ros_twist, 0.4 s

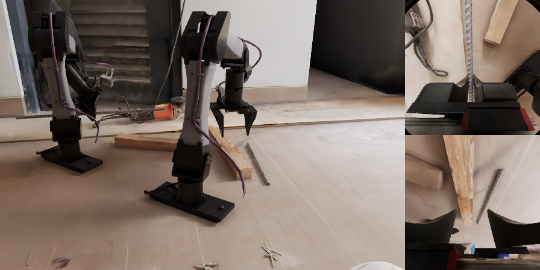R 322 -185 85, 8 8 -99, 71 -71 0, 82. L 180 321 90, 33 -43 -84, -78 -62 0, 10. Camera -591 -637 464, 79 50 -36, 53 -85 0

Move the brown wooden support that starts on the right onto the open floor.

right_twist: {linear: {x: 0.001, y: 0.027, z: 0.001}, angular: {x: 0.04, y: -0.05, z: 0.04}}
right_gripper: {position: 0.082}
left_twist: {linear: {x: 0.000, y: 0.000, z: 0.000}, angular: {x: 0.00, y: 0.00, z: 0.00}}
left_gripper: {position: 0.000}
